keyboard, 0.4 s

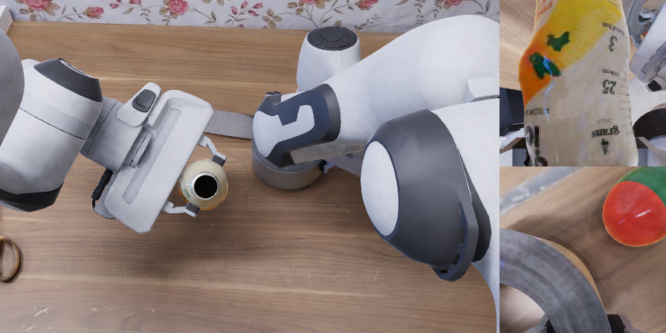R 115 819 607, 0 100 -1, 84 -1 -54, 29. L -64 665 453, 86 41 -29, 47 -46 75, 66. Camera 863, 0 81 59, 100 0 0

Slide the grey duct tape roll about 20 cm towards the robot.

R> a2 r1 s56 x6 L> x6
